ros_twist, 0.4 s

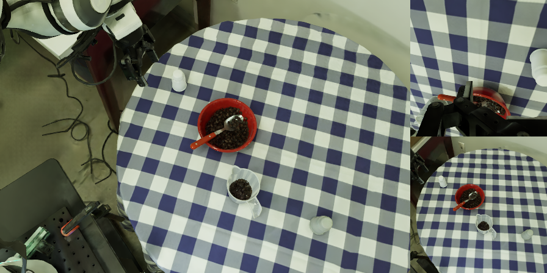R 517 278 145, 7 -41 -91, 75 63 -22, 88. Camera 346 -188 928, 21 29 -93, 80 -60 0

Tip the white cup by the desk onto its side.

twist: {linear: {x: 0.063, y: 0.052, z: -0.074}, angular: {x: -0.25, y: -0.59, z: -0.03}}
gripper: {position: 0.088}
